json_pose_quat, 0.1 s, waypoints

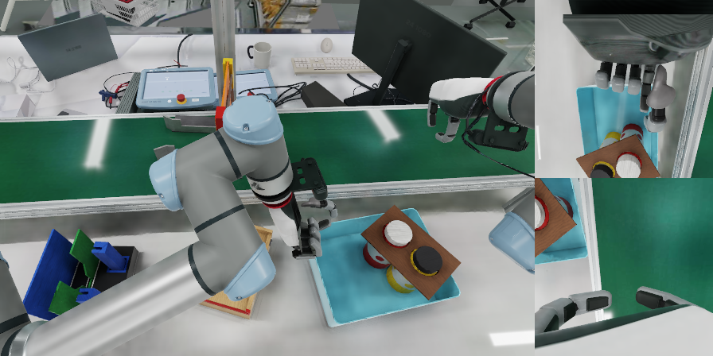R 654 -418 322, 1 1 -100, 100 3 1, 23, tips -26 100 206, -24 141 209, -33 93 138, -54 91 136, -77 93 132. L 486 -173 209, 21 -93 -31, -14 28 -95, 16, tips 4 112 194, 7 146 196, 21 107 130, 41 110 127, 63 116 119. Camera 182 11 825, 56 -6 -83, -4 -100 5
{"right": {"position": [0.654, -0.418, 0.322], "rotation": [0.001, 0.696, 0.718, 0.005], "gripper": 0.023, "thumb": [-0.026, 0.100, 0.206], "index": [-0.024, 0.141, 0.209], "middle": [-0.033, 0.093, 0.138], "ring": [-0.054, 0.091, 0.136], "little": [-0.077, 0.093, 0.132]}, "left": {"position": [0.486, -0.173, 0.209], "rotation": [0.042, -0.121, 0.800, -0.587], "gripper": 0.016, "thumb": [0.004, 0.112, 0.194], "index": [0.007, 0.146, 0.196], "middle": [0.021, 0.107, 0.130], "ring": [0.041, 0.110, 0.127], "little": [0.063, 0.116, 0.119]}}

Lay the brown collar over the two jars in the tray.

{"right": {"rotation": [0.002, 0.694, 0.720, 0.003], "gripper": 0.028, "index": [-0.024, 0.139, 0.208]}, "left": {"position": [0.532, -0.053, 0.218], "rotation": [0.094, -0.191, 0.789, -0.576], "gripper": 0.023, "thumb": [0.004, 0.113, 0.193], "index": [0.007, 0.145, 0.196]}}
